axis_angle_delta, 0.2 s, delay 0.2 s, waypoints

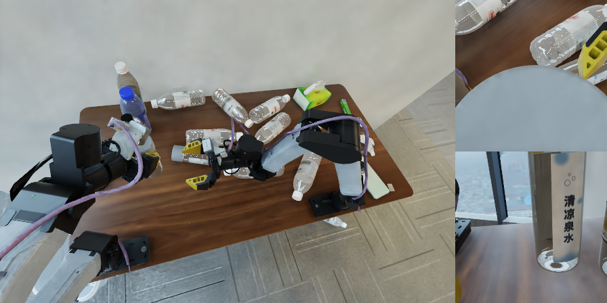R 189 123 117, 4 100 1, 100 -4 -3, 93. L 215 227 195, 59 -55 -59, -68 -73 -1, 54. Camera -69 145 687, 43 -23 -87, -24 -96 13

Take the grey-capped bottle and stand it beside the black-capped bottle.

right position: -0.3 -6.4 4.8; rotation: -0.99 -0.03 0.11 4.9; gripper: 9.4
left position: 2.6 3.7 -4.0; rotation: -0.06 -0.11 0.99 13.3; gripper: 4.7
